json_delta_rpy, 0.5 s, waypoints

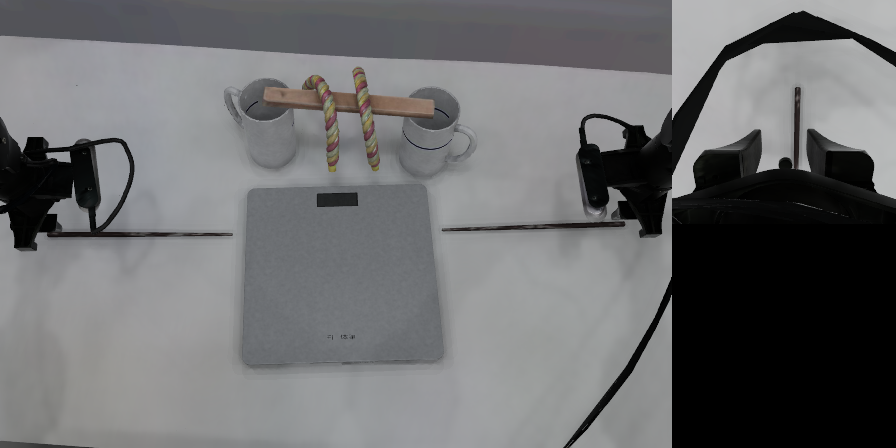R 467 -366 80, 18 0 -98, -98 -12 -18, 40. L 377 392 80, 17 5 -98, 98 11 17, 39. Camera 1 -24 869, 44 4 -90, 9 -100 0

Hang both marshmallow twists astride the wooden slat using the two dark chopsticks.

{"done": true}
